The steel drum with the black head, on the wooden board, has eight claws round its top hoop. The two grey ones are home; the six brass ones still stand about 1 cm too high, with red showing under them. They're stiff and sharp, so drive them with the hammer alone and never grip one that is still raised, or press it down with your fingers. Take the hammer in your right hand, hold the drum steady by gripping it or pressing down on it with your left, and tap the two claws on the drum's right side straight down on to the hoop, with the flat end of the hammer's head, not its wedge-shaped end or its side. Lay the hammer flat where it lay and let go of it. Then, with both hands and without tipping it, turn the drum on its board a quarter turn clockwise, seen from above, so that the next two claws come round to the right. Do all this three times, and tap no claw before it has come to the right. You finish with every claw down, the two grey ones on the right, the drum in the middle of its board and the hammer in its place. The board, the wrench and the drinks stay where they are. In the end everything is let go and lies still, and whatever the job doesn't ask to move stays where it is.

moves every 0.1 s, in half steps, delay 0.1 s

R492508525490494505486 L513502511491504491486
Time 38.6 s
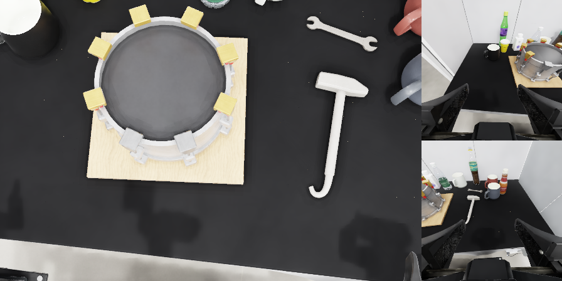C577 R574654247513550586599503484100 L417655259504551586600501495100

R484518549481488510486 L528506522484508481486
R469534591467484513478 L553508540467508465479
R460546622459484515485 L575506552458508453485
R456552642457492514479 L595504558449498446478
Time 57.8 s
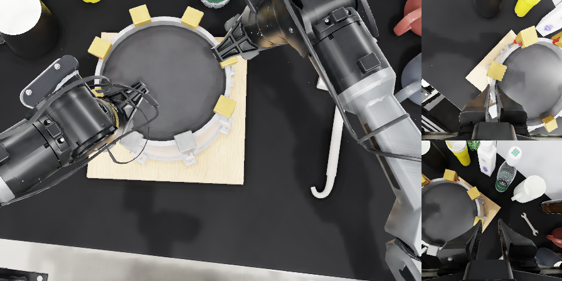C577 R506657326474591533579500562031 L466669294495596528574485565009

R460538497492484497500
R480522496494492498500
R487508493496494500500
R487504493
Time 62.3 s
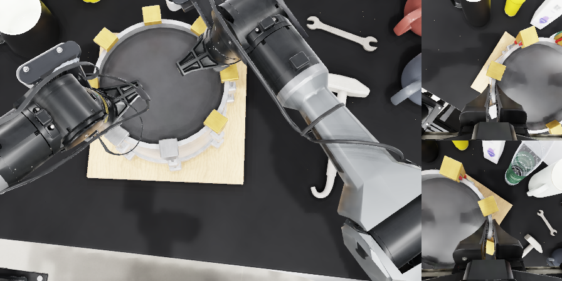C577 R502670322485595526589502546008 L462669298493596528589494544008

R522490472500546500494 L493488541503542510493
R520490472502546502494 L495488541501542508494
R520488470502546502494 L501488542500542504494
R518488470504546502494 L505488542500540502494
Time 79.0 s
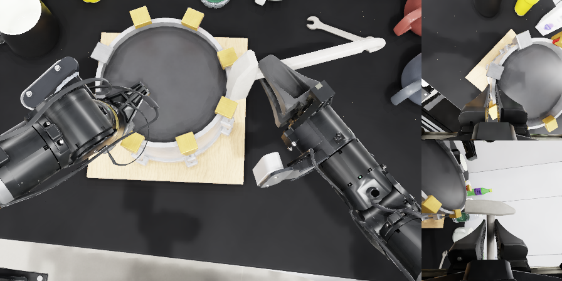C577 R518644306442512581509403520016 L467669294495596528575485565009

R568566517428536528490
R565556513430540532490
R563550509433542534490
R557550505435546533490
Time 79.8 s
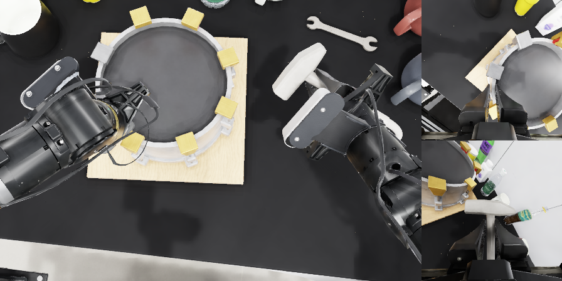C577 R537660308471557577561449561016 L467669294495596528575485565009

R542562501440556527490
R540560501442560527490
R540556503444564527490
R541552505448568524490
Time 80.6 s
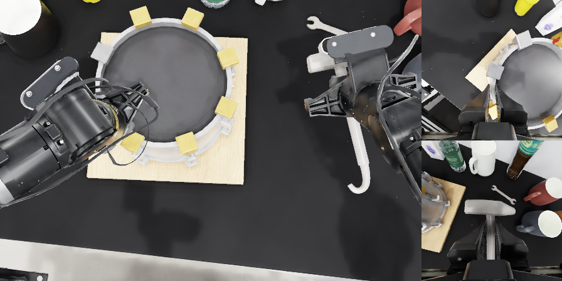C577 R549671313496586551599497513016 L467669294495596528575485565009

R540560501467562509490
R532564495472544504490
R527566492478530500490
R521552488484516495490
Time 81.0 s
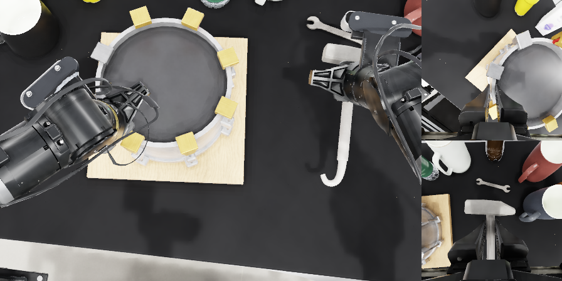C577 R553677315503591541598505483016 L467669294495596528575485565009

R515536487487506493490
R513524487489502493490
R511522485489498493490
R511522485489498493490
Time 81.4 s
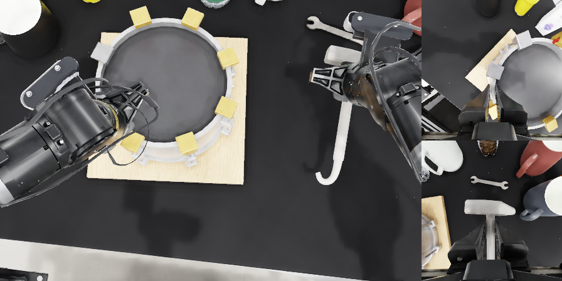C577 R553679316504592540598504480016 L467669294495596528575485565009

R511522485489498493490
R509520487491500493490
R509514487492500495490
R505510488494500497490
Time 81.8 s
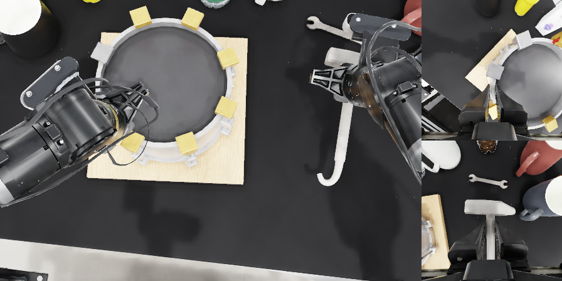C577 R554681315506592538598502480016 L467669294495596528575485565009

R501508490
R500504494
hold
hold
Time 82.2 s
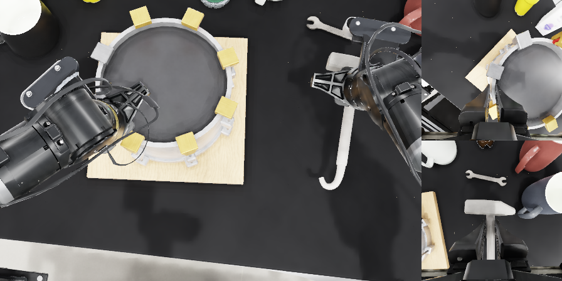C577 R555682314507593536598501480016 L467669294495596528575485565009

hold
R500524502
R500546502
R500566502502500500490
R498574504
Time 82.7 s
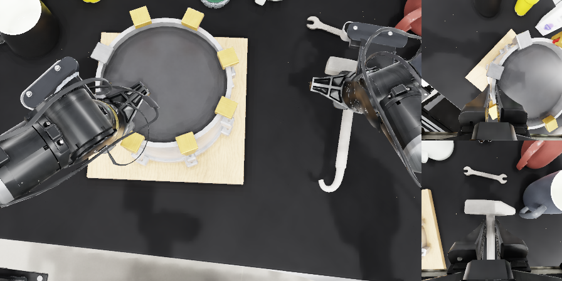C577 R555688313507594535598499480016 L467669294495596528575485565009

R498564506
R497552508506500502490
R497536508506500502490
R497526508
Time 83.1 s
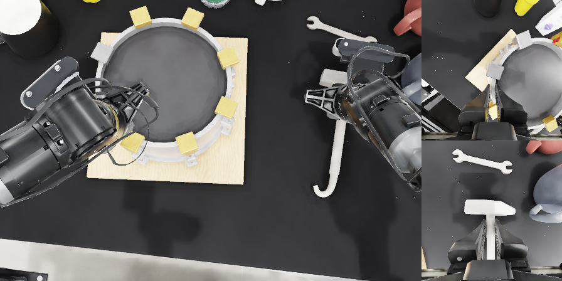C577 R555698313508593535598499480016 L467669294495596528575485565009

R497520506
R496516504
R496510502
R496506502
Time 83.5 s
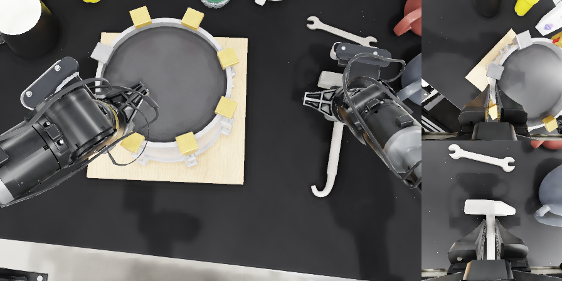C577 R555700313508593536598499480016 L467669294495596528575485565009

R496502502502498502517
R496502502502498502517
R496502502502498502513
R500508498
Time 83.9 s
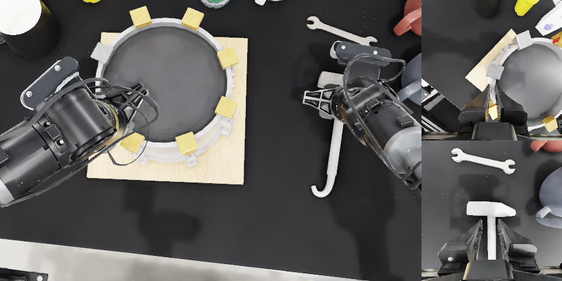C577 R555699314507592539598501481031 L467669294495596528575485565009

R502508494
R502508494
R502488494
R504466496
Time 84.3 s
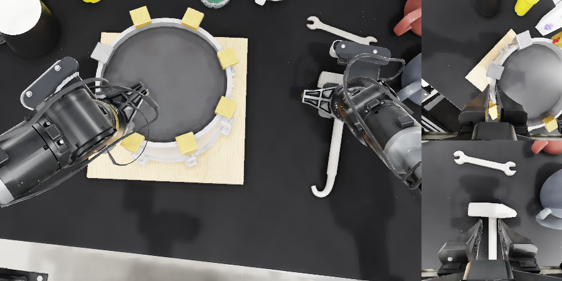C577 R555699315507592539598501481031 L467669294495596528575485565009

R488420501496494500500
R472382506498488500500
R429370512498466500500
R391374515498446500500
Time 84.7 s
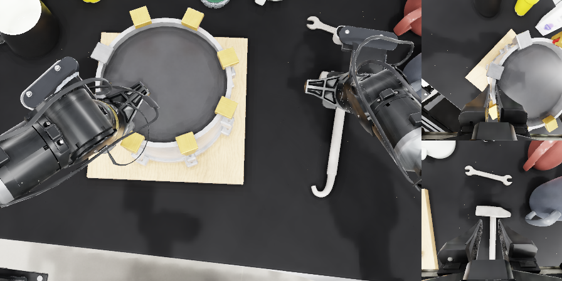C577 R551683317505592540599500488031 L467669294495596528575485565009

R365386513496430502500
R354392512494426504500
R349406512492420505500
R345416515492416505500
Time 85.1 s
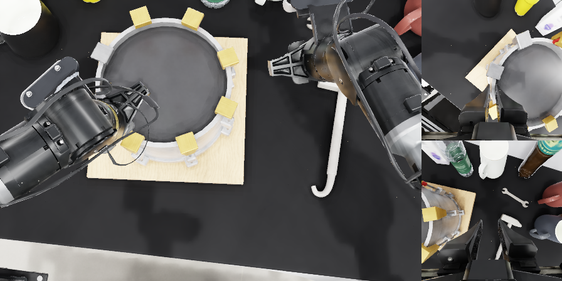C577 R529663321487591539596502528031 L467669294495596528575485565009

R349454514496420498500
R355486514502428494500
R392524509499450492500
R430544508493470493500
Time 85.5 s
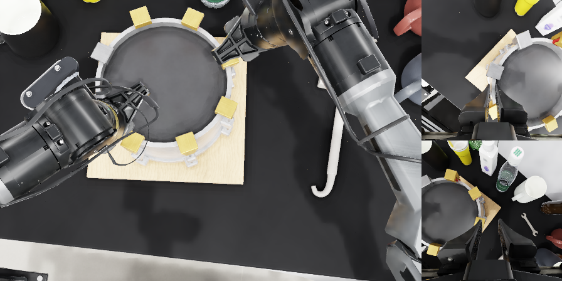C577 R506657325474591533577499563031 L467669294495596528575485565009

R466536501492486497500
R486520499494494498500
R492506495
R494502497
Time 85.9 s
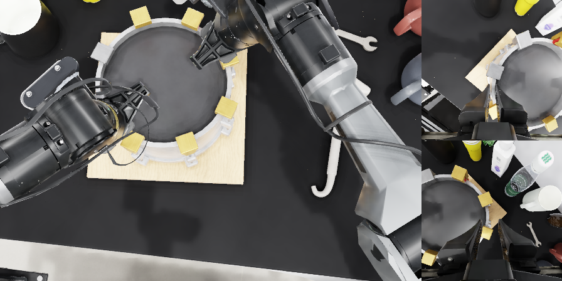C577 R503661326474592530574499567031 L467669294495596528575485565009

R496502496
R496502496
R496504496
R496504496
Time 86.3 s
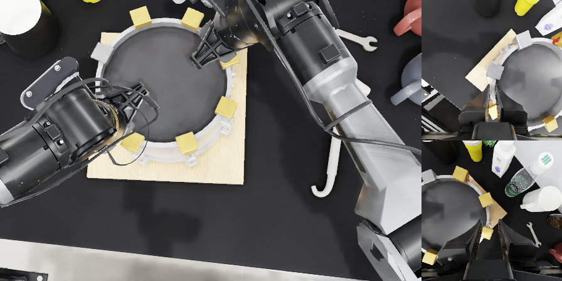C577 R502661326474592529574500567031 L467669294495596528575485565009

R498504498
hold
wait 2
R494512502498500498500
R489526507
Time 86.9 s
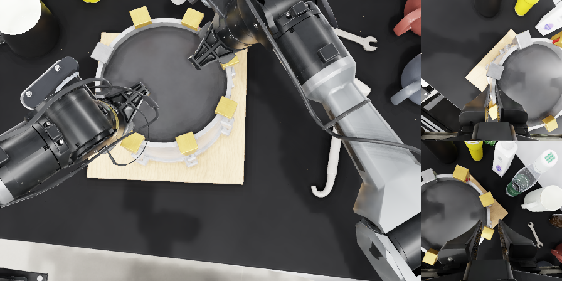C577 R502662326474592528574500568031 L467669294495596528575485565009

R487532507496502496500
R485534507
R487524507498502498500
R491518507
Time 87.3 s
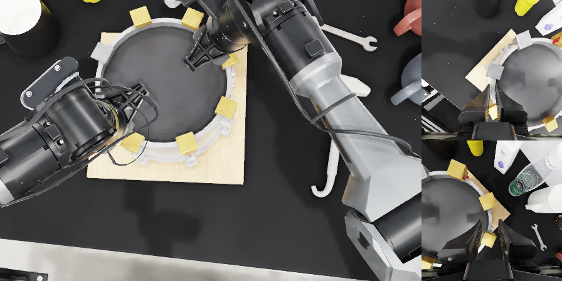C577 R500668326475594525574501568031 L467669294495596528575485565009

R493512509
R495510506500502498500
R495504506502502500491
R496502504502502500491
